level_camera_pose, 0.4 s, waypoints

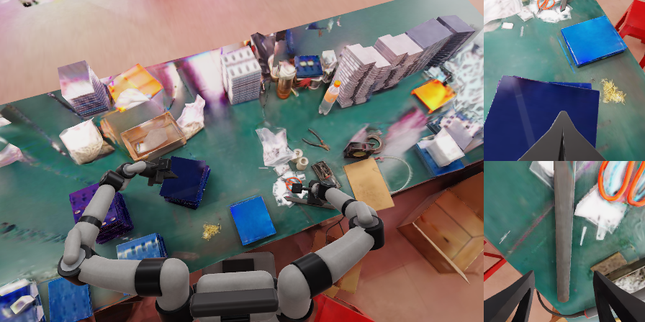R 324 1251 338, 1 100 0, 18 0 98, 52. L -262 1046 365, 74 67 -2, -3 0 -100, 0. Camera 1354, 0 92 38, 100 0 0
R581813335501600500518500598052 L434761341574567498497500400000

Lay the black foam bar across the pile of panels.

R583833334501600500518500598049
